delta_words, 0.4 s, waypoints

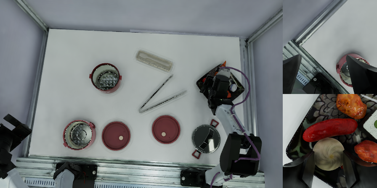R 362 984 245, 20 75 63, 95 0 -31, 50. L -489 753 2, -43 77 47, 73 0 68, 89. Camera 1009, 0 98 21, 100 0 0

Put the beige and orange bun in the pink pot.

R left 12 up 53 near 9 tipnear 1 close 41 L right 0 tipright 1 open 1
